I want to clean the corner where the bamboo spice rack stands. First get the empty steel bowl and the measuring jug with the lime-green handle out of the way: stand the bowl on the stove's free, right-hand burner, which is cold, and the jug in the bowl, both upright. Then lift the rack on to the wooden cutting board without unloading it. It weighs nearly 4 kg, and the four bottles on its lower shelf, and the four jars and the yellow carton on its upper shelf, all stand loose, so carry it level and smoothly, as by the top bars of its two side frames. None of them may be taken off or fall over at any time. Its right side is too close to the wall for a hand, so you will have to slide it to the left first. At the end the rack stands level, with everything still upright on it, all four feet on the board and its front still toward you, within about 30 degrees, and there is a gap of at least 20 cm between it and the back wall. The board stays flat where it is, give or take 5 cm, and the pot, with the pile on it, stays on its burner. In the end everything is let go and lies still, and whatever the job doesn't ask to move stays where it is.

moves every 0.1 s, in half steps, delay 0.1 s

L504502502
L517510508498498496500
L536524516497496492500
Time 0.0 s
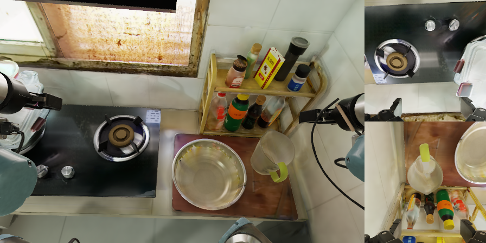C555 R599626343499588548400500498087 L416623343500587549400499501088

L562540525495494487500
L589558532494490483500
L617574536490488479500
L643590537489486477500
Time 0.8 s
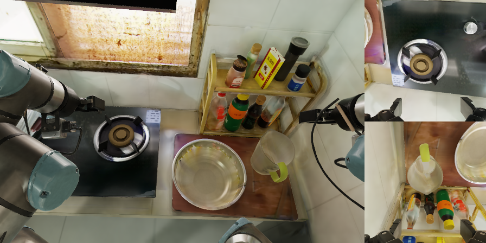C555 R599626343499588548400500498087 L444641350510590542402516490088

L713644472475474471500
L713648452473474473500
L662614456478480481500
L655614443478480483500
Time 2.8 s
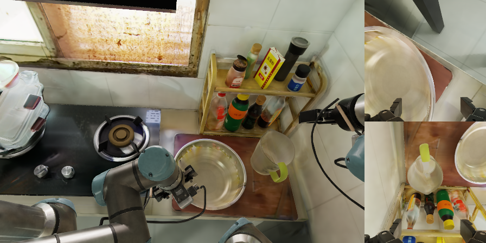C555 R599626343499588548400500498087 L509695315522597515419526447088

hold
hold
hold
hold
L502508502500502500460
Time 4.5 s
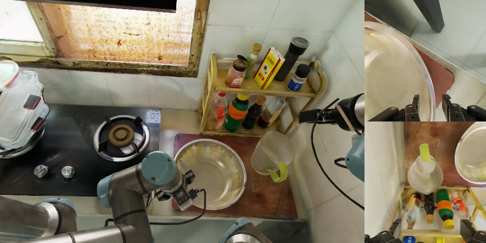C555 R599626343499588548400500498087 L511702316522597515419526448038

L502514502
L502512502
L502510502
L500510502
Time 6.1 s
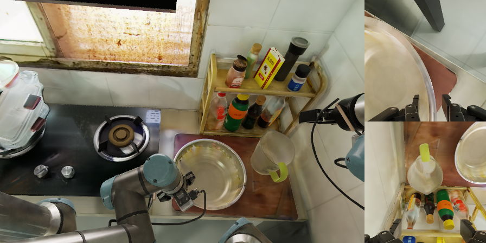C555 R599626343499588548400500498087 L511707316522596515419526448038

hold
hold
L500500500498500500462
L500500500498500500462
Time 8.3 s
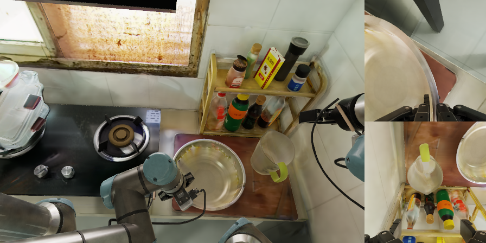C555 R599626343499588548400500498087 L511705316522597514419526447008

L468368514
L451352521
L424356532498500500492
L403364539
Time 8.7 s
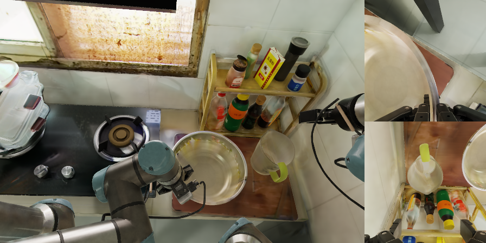C555 R599626343499588548400500498087 L508691318521597514419526447008

L382376547
L369386551
L365394553498500500492
L365400555
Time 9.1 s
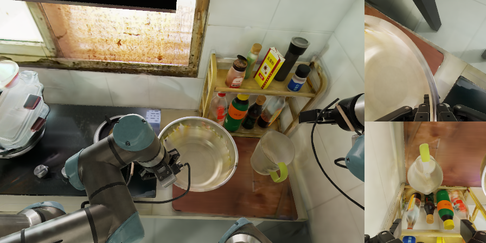C555 R599626343499588548400500498087 L495676324521597513419525447008

L386416545
L405432537
L437454523
L462472514
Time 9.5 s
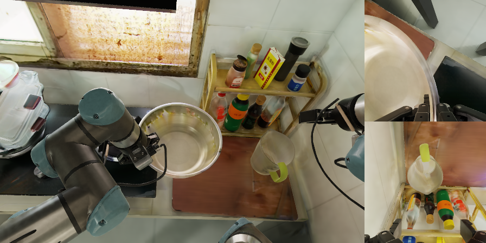C555 R599626343499588548400500498087 L481666329521597513419525447008

L479486508
L490494503
L496496502
hold
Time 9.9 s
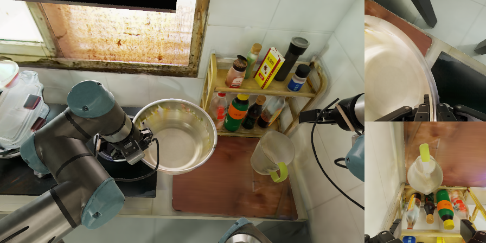C555 R599626343499588548400500498087 L477663331521597513419525447008

hold
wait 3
L493502507
L467502526498500502492
L428502552
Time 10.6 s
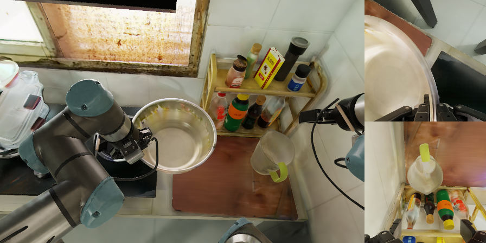C555 R599626343499588548400500498087 L477663331522597513419525447008

L378502579
L332502597
L293504603
L270504596
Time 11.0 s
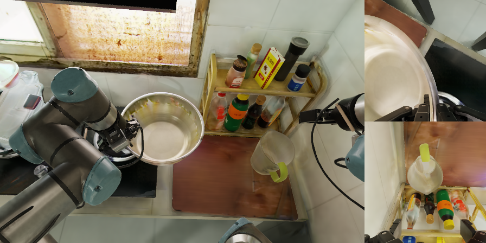C555 R599626343499588548400500498087 L465663339521597512419524447008

L265506582
L284506562
L326506540500500498492
L383504523
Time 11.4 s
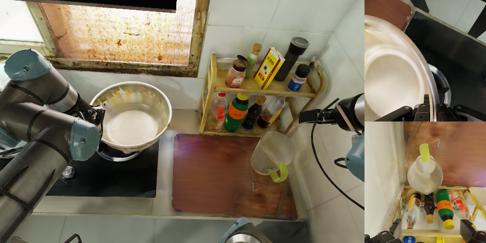C555 R599626343499588548400500498087 L438663350521597512419524447008

L428504512
L463502506
L482502502
L492500501
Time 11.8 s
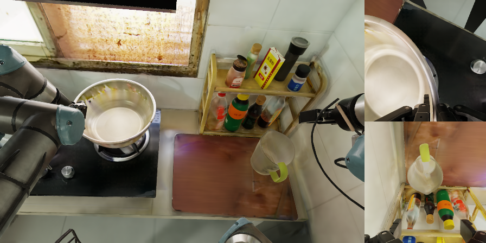C555 R599626342499588548400500498087 L427664352522597512419525447008

L496500500
hold
hold
hold
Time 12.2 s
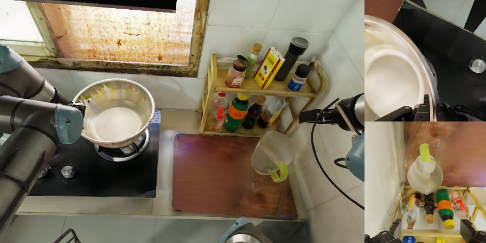C555 R599626342499588548400500498087 L426664352522597512419525447008

hold
L502508500
L502516500
L502522500
L500528500
L500528500
L500526500
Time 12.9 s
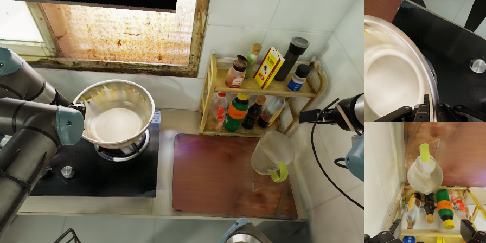C555 R599626342499588548400500498087 L426666352522597512419525447008

L500522500
L500520500
L500518500
L500518498
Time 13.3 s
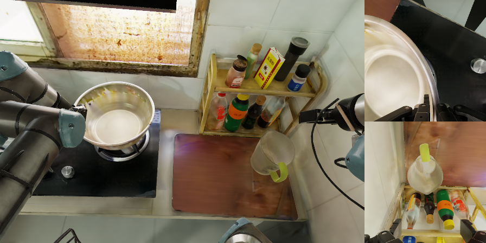C555 R599626342499588548400500498087 L426668352522597512419525447008

L500518498
L500516498
L500514498
L500514500
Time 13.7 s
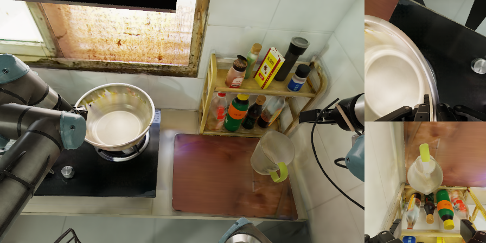C555 R599626342499588548400500498087 L426670352522597512419525447008

L500512500
L500512500
L500512500
L500512498
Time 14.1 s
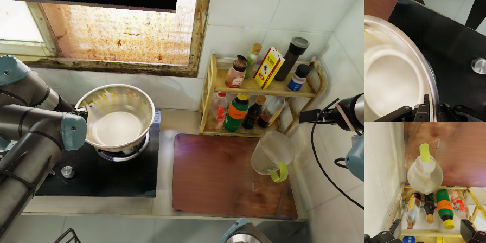C555 R599626342499588548400500498087 L426671352522597512419525447008

L500512498
L500510498
L500510500
L500510500
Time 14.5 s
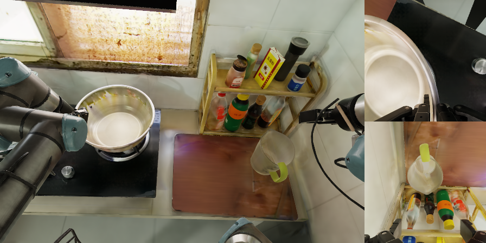C555 R599626342499588548400500498087 L426672352522597512419525447008

L500510500
L500510500
L500508498
L500506498
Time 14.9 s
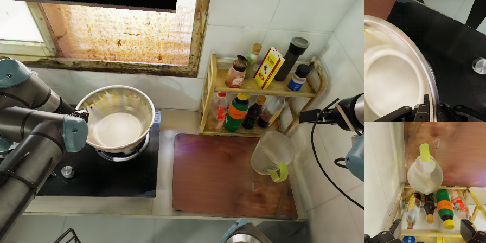C555 R599626342499588548400500498087 L426673352522597512419525447008

L500506498
L500504498
hold
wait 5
L500498502500500500540
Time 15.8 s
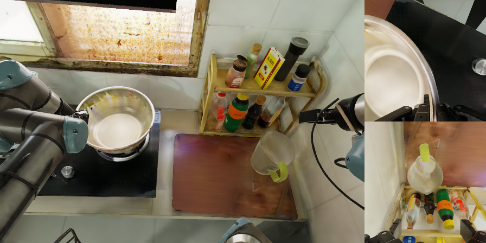C555 R599626342499588548400500498087 L426674352522597512419525447008

L500498502500500500540
L500500502500500500540
L500500502500500500540
L500500500500500500535
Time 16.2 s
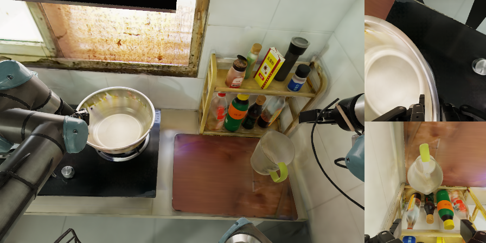C555 R599626342499588548400500498087 L426674352522597512419525447028

L500500500500500500520
L500500500500500500508
L500500500500500500508
hold
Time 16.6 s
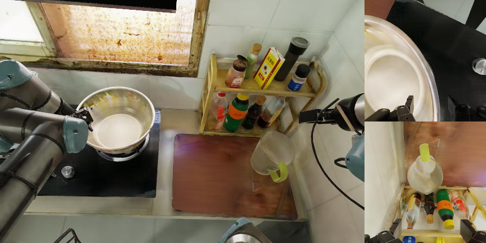C555 R599626342499588548400500498087 L426674352522597512419525447056

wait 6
L498490498
L496480498
L489448493
L481420490
L471394471506502505500
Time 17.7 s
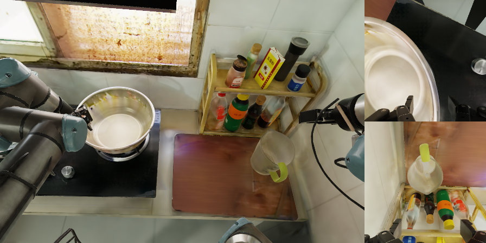C555 R599626342499588548400500498087 L426672352522597512419525447056

L461378451511506509500
L452378424520512516500
L447382401528516523500
L443390387533520528500
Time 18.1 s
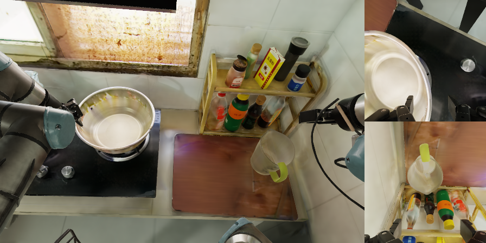C555 R599626342499588548400500498087 L421658347519597515417524450056

L442396377535522530500
L440402372537522532500
L440402370537522532500
L443408379535522532500
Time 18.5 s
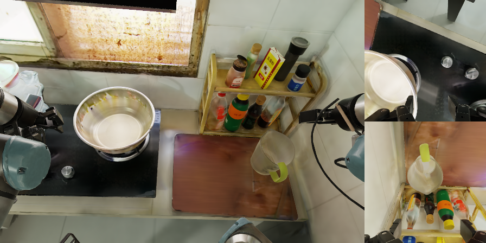C555 R599626342499588548400500498087 L415645333509596528410520461056

L447414385533520530500
L456432408528516523500
L464448427520514518500
L475466453513508512500
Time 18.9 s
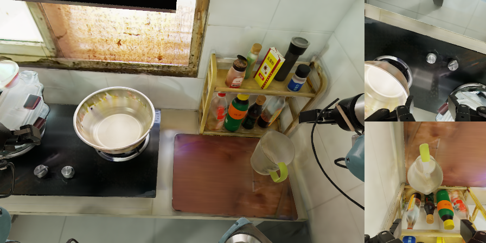C555 R599626342499588548400500498087 L409634319500591541405513471056

L485480472507506507500
L492488485506502505500
L497494492
L498496496
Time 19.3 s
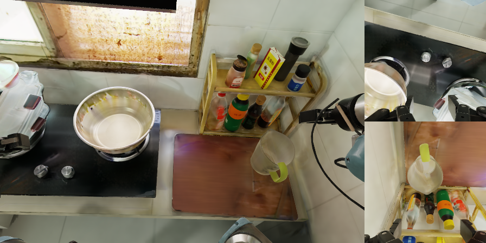C555 R599626342499588548400500498087 L406631315498590545404511474056

hold
hold
hold
hold
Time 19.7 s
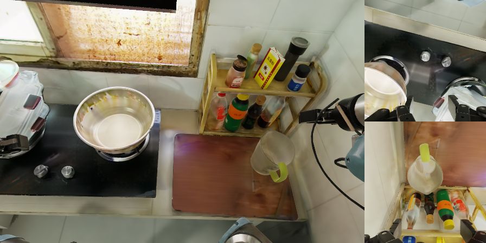C555 R599626342499588548400500498087 L406630314497589545404510474056

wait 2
R500514504496500500500
R496554514486496500500
R487612527470494501500
R473674539452490498500
R453726545439486491500
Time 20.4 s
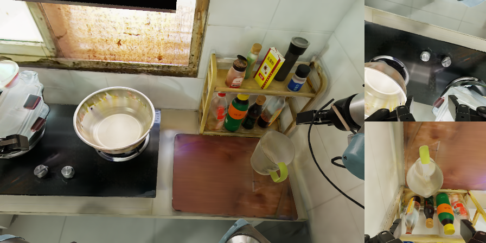C555 R598631344498590543400500497087 L406630314497589545404510474056

R433758541432482482500
R440706529446484484500
R433700519448482478500
R435676509456484477500
